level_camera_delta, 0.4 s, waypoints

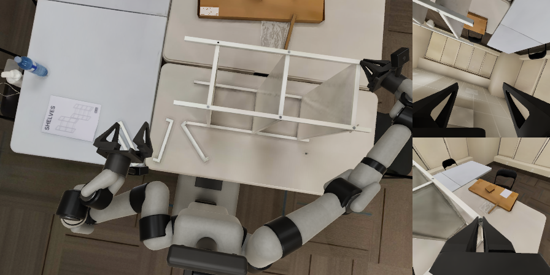R 524 784 317, -48 46 74, 84 0 54, 8. L -202 636 84, 16 37 91, -94 33 3, 89. Camera 1309, 0 100 9, 100 0 0

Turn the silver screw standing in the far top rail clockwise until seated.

R500498503501507499493 L500500500500500500499
